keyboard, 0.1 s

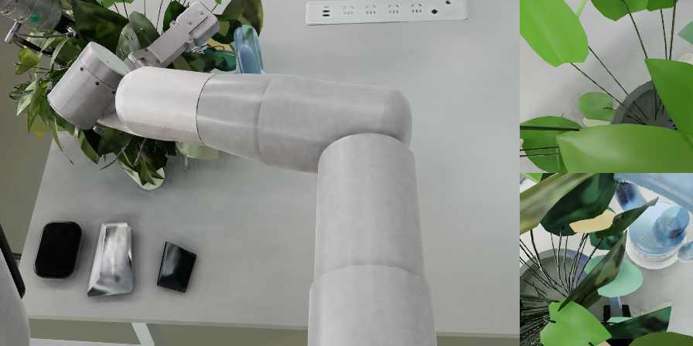R -222 731 519, 15 86 48, 67 27 -69, 14. L -331 734 636, 44 88 18, 66 -18 -73, 13. Camera 857, -11 88 47, 99 13 0

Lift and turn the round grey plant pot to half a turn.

R> f1 s1 x14 L> f1 s1 x13
